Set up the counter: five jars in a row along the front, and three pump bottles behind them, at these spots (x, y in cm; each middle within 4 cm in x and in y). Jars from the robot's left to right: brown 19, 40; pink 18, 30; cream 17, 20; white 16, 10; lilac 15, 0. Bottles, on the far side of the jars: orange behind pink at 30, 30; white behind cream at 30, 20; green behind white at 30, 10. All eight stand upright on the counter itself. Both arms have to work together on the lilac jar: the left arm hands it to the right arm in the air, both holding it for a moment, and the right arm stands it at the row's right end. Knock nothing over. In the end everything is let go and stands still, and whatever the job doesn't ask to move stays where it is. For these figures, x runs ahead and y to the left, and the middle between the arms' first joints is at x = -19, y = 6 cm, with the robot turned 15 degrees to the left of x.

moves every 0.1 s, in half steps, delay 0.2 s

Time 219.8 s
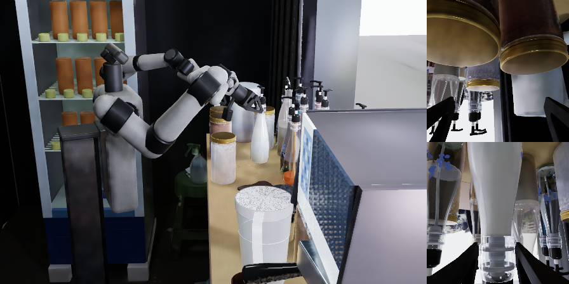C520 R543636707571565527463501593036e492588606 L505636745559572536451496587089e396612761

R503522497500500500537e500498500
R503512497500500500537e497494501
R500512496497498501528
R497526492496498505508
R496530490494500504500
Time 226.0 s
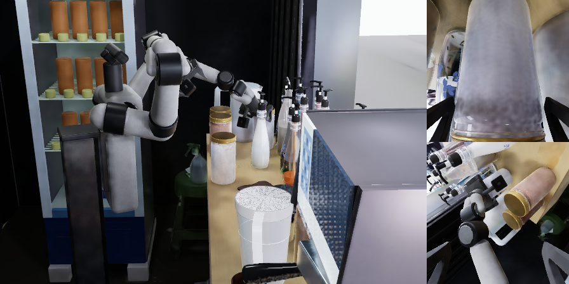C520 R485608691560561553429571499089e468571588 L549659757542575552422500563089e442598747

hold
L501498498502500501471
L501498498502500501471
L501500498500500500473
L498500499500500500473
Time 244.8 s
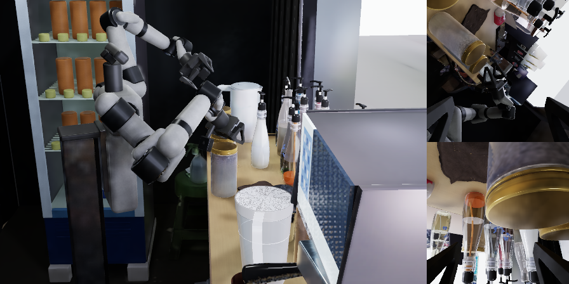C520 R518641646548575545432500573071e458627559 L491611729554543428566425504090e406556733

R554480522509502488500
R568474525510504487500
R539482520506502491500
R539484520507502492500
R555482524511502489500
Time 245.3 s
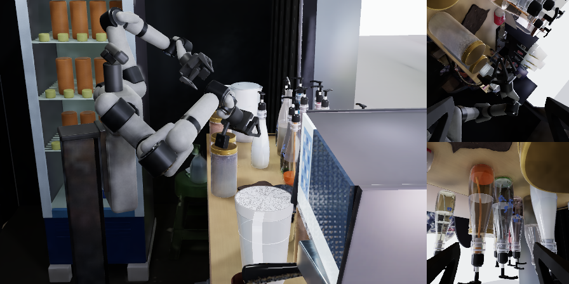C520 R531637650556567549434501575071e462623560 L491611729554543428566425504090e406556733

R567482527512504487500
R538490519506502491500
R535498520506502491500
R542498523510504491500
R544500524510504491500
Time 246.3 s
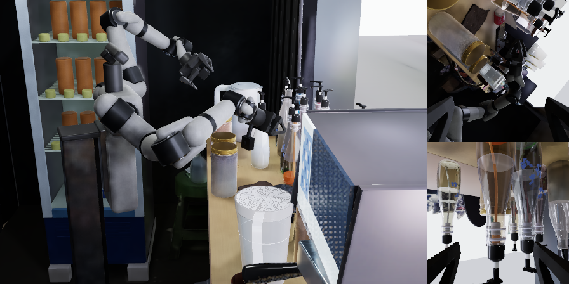C520 R553634658569550552440500580071e470618564 L491611729554543428566425504090e406556733

R511502511
R512504507503502497500
R512502509
R510504508503502497500
R508504507
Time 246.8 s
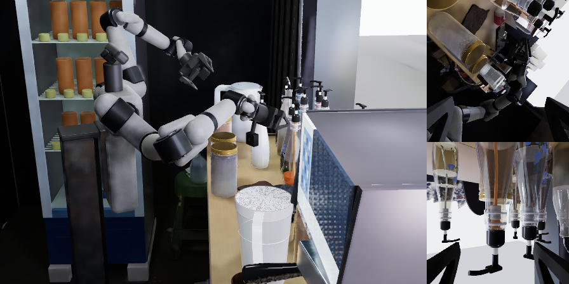C520 R557631660572544553440500580071e472617564 L491611729554543428566425504090e406556733

R506504502
R504504501
hold
hold
hold
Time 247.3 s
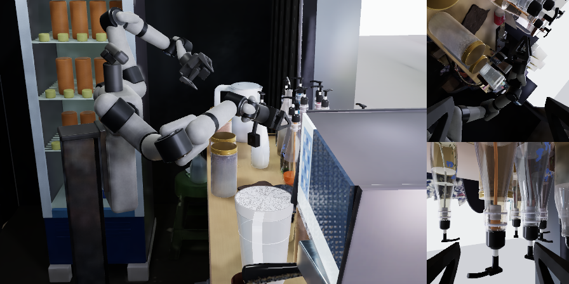C520 R558632661573542553441500581071e473616565 L491611729554543428566425504090e406556733

R512510509
R524514516
R538526528
R543528537
R527522528e528462526
R517516522497498501494e522464522
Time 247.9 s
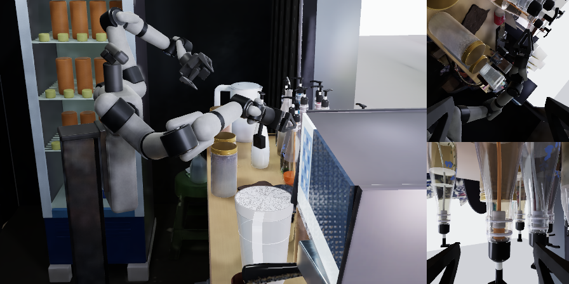C520 R564635664574542553442500581071e476613568 L491611729554543428566425504090e406556733

R518502525499496497494
R518494531500496496488
R520504519501498498492
R509508510500500500460
R502506505499500502463e504486506
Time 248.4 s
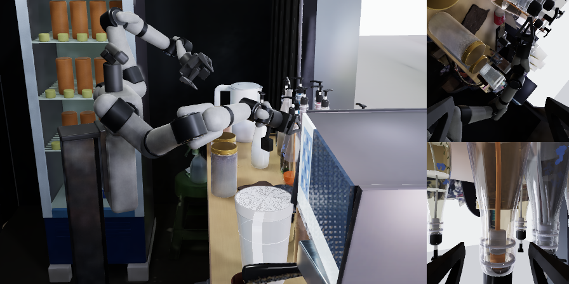C520 R570639670573542553441500581059e482607574 L491611729554543428566425504090e406556733

R499504504499500502477e501488503
R497502503499498502484
R493500506499498502484
R493500506499498502484
R494492504
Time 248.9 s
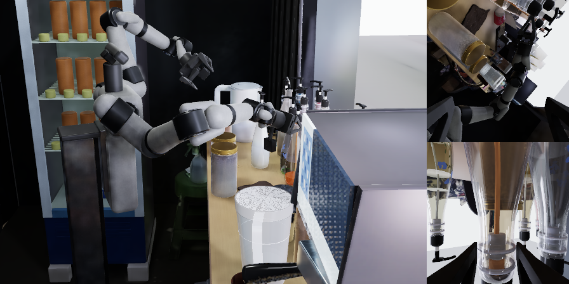C520 R572639669574542552442500582037e483605575 L491611729554543428566425504090e406556733

R494486504
R497470503
R499456504
R501458503
R503466503503500493490
R506470502503500493490
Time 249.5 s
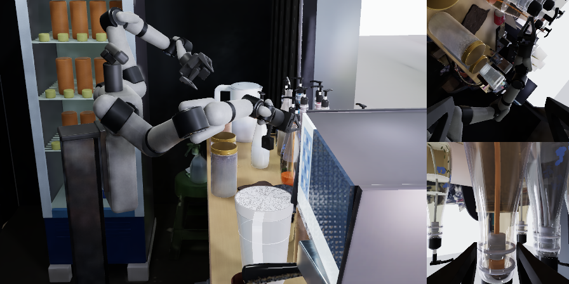C520 R571638670572546552441500581037e483604576 L491611729554543428566425504090e406556733

R506472502504500495490
R506470500504500495490
R506470500504500495490
R506472500502500494490
R507482499
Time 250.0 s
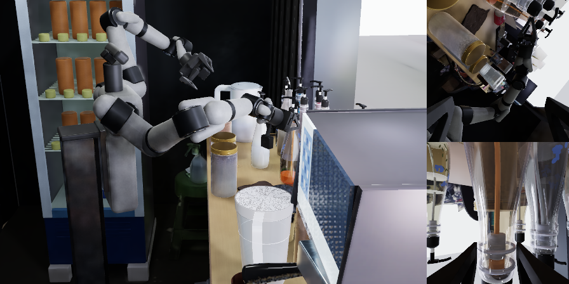C520 R570637670571546553441500580037e483603576 L491611729554543428566425504090e406556733

R503492499
hold
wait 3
R485492500
R470486501
R448482507
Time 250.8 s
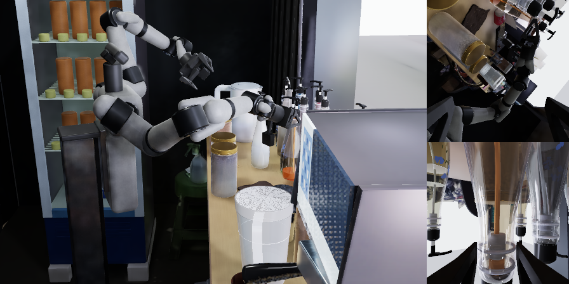C520 R571634670572544553441500581037e483603575 L491611729554543428566425504090e406556733

R435486513
R442492511
R444492516
R442492520
R431492528
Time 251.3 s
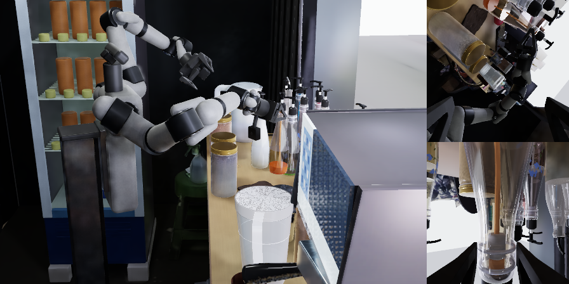C520 R558630673572543554440500580037e479605571 L491611729554543428566425504090e406556733

R453498520e495514496
R458500520e497514501
R455506521
R435516532
R450512528
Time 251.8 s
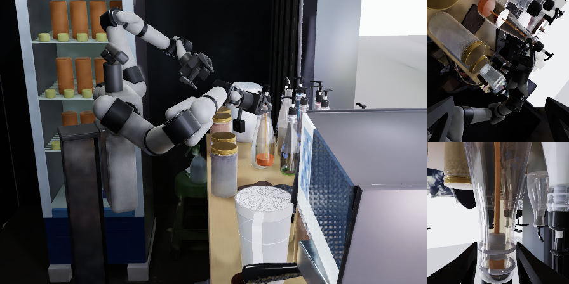C520 R545625679573541554441500581037e477605571 L491611729554543428566425504090e406556733

R458504530
R458496535e512496520
R438498548e517492526
R460518531
R475526531496502505490
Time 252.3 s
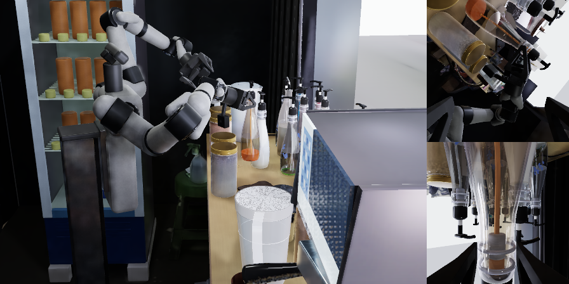C520 R531622688573541555440501580037e479602574 L491611729554543428566425504090e406556733

R469514550
R459510565
R472514543
R492512546e526490547
R507510557e531488562
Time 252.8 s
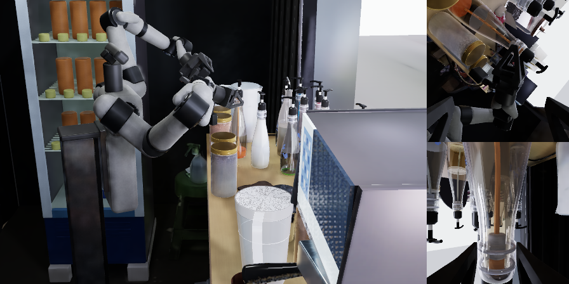C520 R522625700572543555439500580037e484597583 L491611729554543428566425504090e406556733

R503516572
R512530567
R531534562
R541532559
R525526540
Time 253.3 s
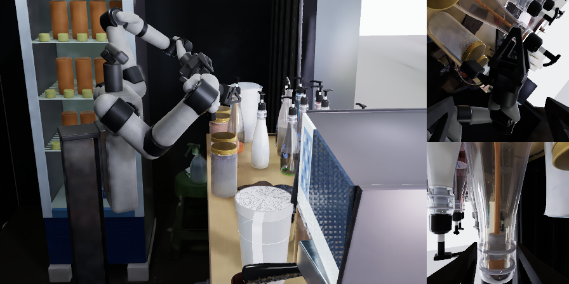C520 R523626715572543554440500580037e490592598 L491611729554543428566425504090e406556733

R517532533e507486542
R525534525e506488539
R529530524
R517522522
R514524512
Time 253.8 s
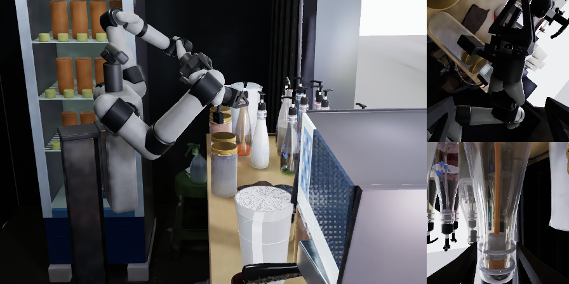C520 R530633724573544553441500581037e493590609 L491611729554543428566425504090e406556733

R510532502
R506532500
R506526500
R505524498
R503524497e501498507
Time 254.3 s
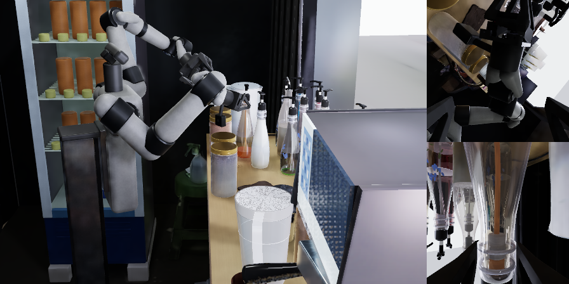C520 R532636727573543554440500580037e494591613 L491611729554543428566425504090e406556733

R503526497e501498507
R499524497
R498514499497500501536
R501512498497500501536
R500514496497500501528
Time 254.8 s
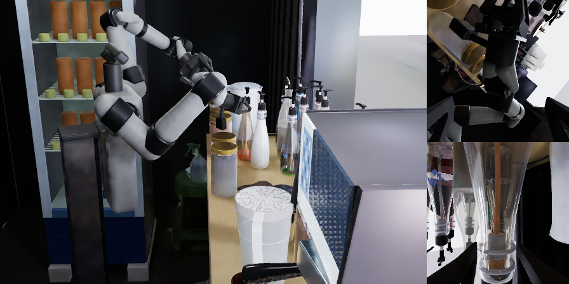C520 R532639727573543554441500581040e495591614 L491611729554543428566425504090e406556733

R500520496497500503508
R498522495
R498520495
R499514497
R501510498
R499508497
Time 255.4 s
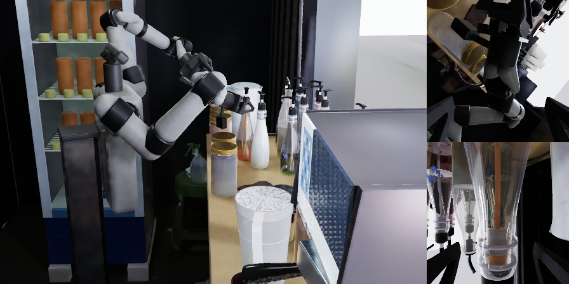C520 R533638727573542554441499581071e495591614 L491611729554543428566425504090e406556733

R501506498
R501504498
hold
hold
hold
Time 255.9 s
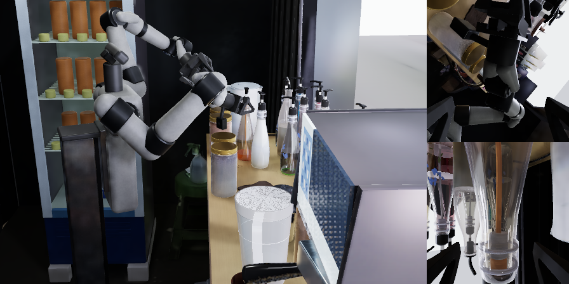C520 R533638727573542554441499581071e495591613 L491611729554543428566425504090e406556733

R491494494
R483486489
R470474479
R462460472
R471454460501500498500
R483458452497498501500
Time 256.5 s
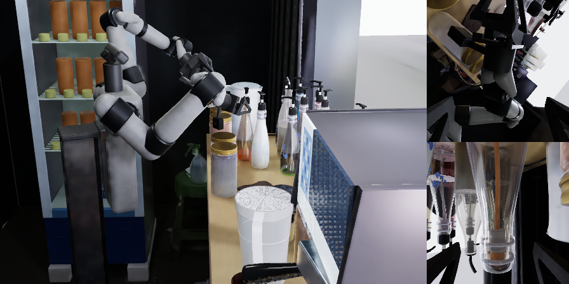C520 R528637724572544554440499580071e494590610 L491611729554543428566425504090e406556733

R502466441496494505500
R515468435498490506500
R520476444500492506500
R530486445499490504500
R536492448497486503500e485534445
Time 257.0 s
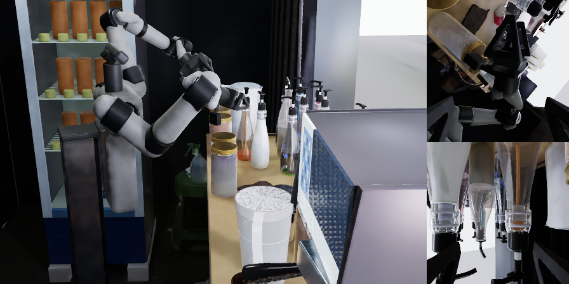C520 R527630711568548556436500577071e489590595 L491611729554543428566425504090e406556733

R545492441499486502500e485538447
R554494446501488503500
R558498448499486502500
R557494454499486502500
R560494453499486502500
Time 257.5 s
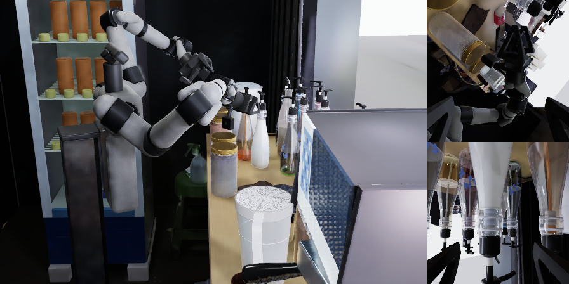C520 R536632698557553563426500568071e485596583 L491611729554543428566425504090e406556733

R561498455497486501500
R560502457498488499500
R557502465498488499500
R550504471497488501500
R545502475497492501500
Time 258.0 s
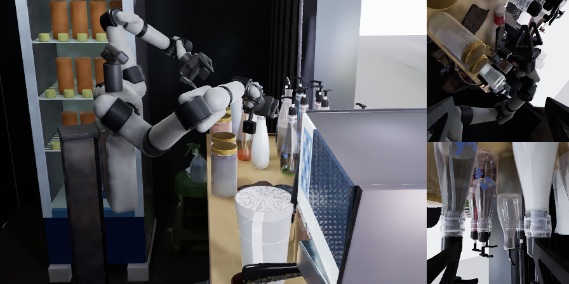C520 R550632687548555569418500557071e485599581 L491611729554543428566425504090e406556733

R530502484497492501500
R522502489
R519502490498496499500
R516502491
R518500492498496499500e503488508
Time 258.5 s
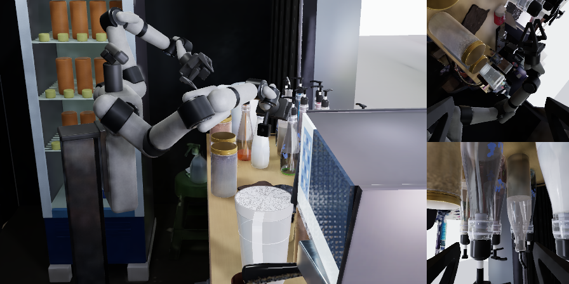C520 R559633682542556571415499552071e487599583 L491611729554543428566425504090e406556733

R516500493e503486508
R514494497
R513482499502496494500
R514484497501496496500
R514492497
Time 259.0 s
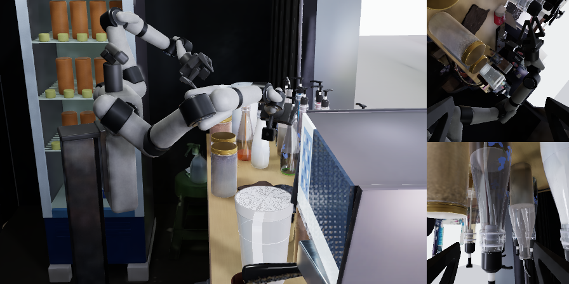C520 R562636679539559571413498550071e488598584 L491611729554543428566425504090e406556733

R508494501
R503492503
R503492503
R503492503
R504492501
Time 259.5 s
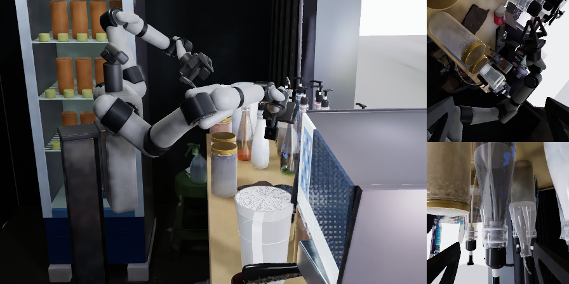C520 R563635679539559571413498549071e488597585 L491611729554543428566425504090e406556733

R502494501
R502494501
R500496500
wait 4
R506508513
R514518523
R523534539
R523550544
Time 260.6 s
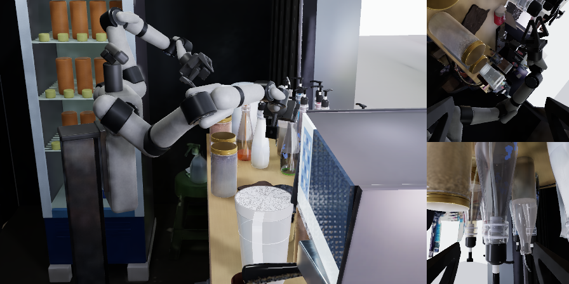C520 R565633681540557572413500549071e489597586 L491611729554543428566425504090e406556733

R513544531
R507534525499498504495
R513526522499500502495
R513526522501500503488e512494530
R506528522500500504492e510494530
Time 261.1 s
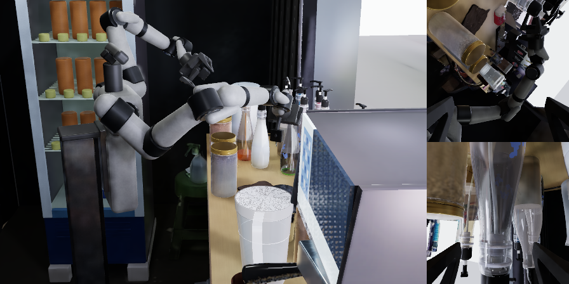C520 R569640688540557571412502548068e493597595 L491611729554543428566425504090e406556733

R503518510499500504460
R501500507502500501463
R499500504501500503476
R499500502501500503479
R499500502501500503479
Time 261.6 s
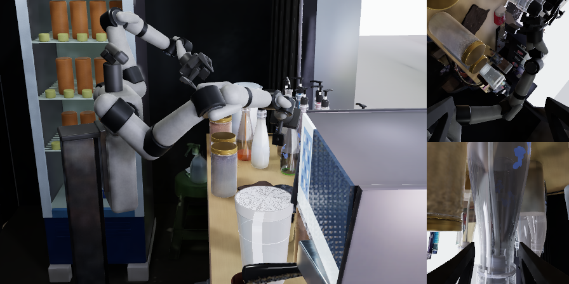C520 R571644691540559571412501548042e495596599 L491611729554543428566425504090e406556733

R499500502502500501479
R499490502
R500480500
R499468502
R501452503
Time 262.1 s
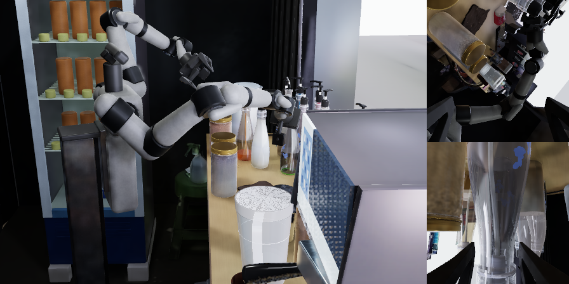C520 R571644691539559571412500548042e495596599 L491611729554543428566425504090e406556733

R503454503
R505464504
R503478503
R501482503
R501482503
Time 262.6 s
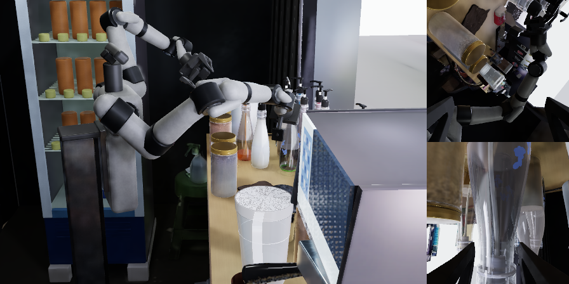C520 R571641691538560570412500548042e494594600 L491611729554543428566425504090e406556733

R501482503
R501484503
R502486501
R503492499
hold
hold
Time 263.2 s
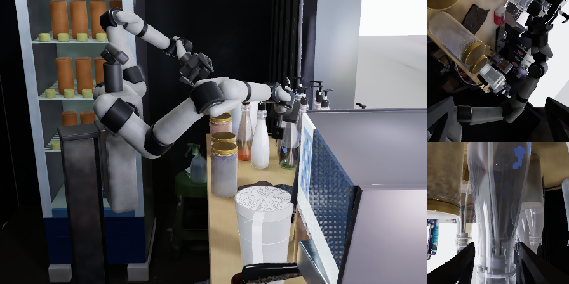C520 R570639692539559571412500548042e494594599 L491611729554543428566425504090e406556733

hold
R487492495
R474486490500498500490
R452484481500496500490
R437494475500494500490
R449498476
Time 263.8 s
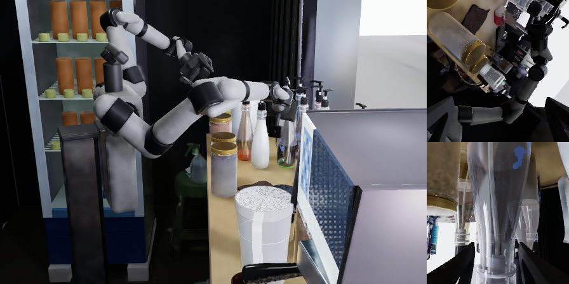C520 R567637690538558572412499547042e493594596 L491611729554543428566425504090e406556733

R449504476498494499490
R447506477497494497490
R445504480499494497490
R456514487
R466518493498498499490
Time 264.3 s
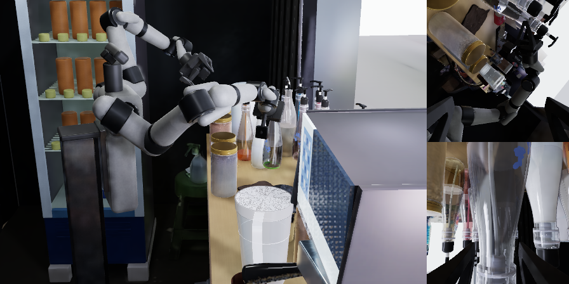C520 R553636685534558574409498542042e487596584 L491611729554543428566425504090e406556733

R475516497
R486522499
R494526498
R498528499
R497526501
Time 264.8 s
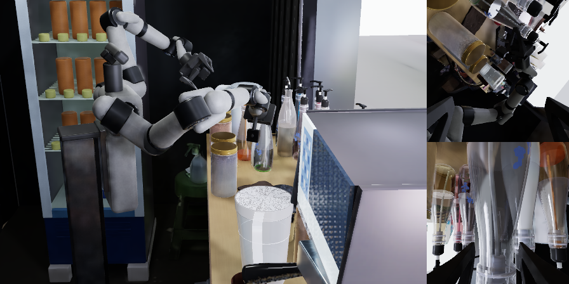C520 R546638684533558574409499541042e484599579 L491611729554543428566425504090e406556733

R497526501
R498526499
R496530500
R498526499
R498520499500498500531
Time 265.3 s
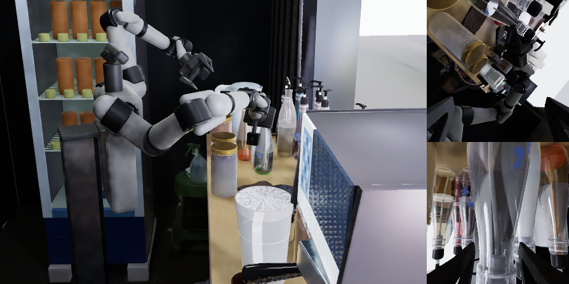C520 R546641684533558574409499541042e485600579 L491611729554543428566425504090e406556733

R498516499500498500531
R498514499498498499525
R494520498497498503506
R494520498
R494520498
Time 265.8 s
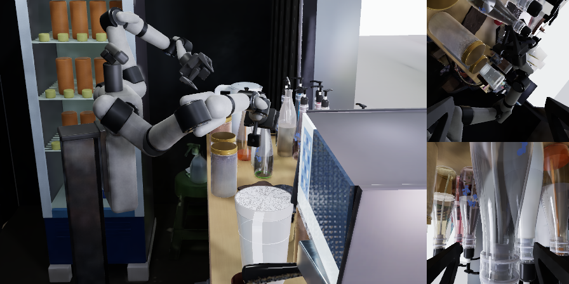C520 R547642684534557575409500541071e485601578 L491611729554543428566425504090e406556733

R496514500
R496512499
R498508499
R500506500
R500504500
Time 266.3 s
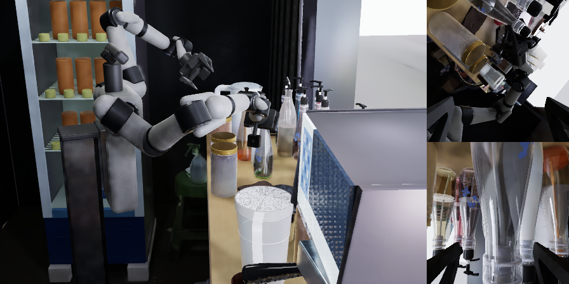C520 R547642683533557575409500541071e485601578 L491611729554543428566425504090e406556733

hold
hold
hold
R495492491
R490486481
R484470464
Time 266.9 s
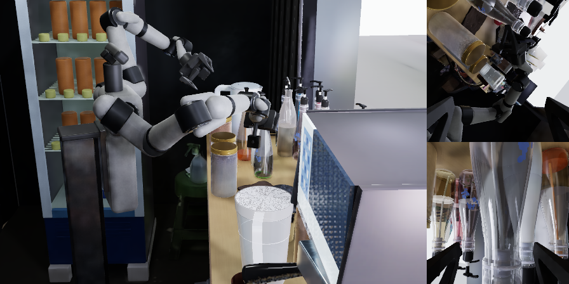C520 R546643683533558575409499540071e484601578 L491611729554543428566425504090e406556733

R481456456
R498456452501504496500
R511460451501508496500
R535470451498514499519
R553476454498518499519
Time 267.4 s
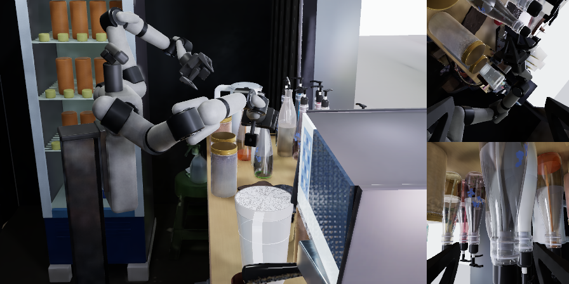C520 R544638674534559574409499542071e480604572 L491611729554543428566425504090e406556733

R551482464498516499511
R556494479496520500500
R568500491496526500500
R553496497497522501500
R549502513497520501500
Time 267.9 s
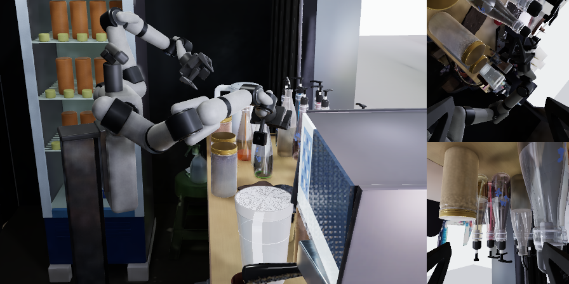C520 R556636665543561567416500555089e480603572 L491611729554543428566425504090e406556733

R560508522499526502500
R559508524497524501500
R553518528497524503500
R556522531499528504500
R548518532499524504500
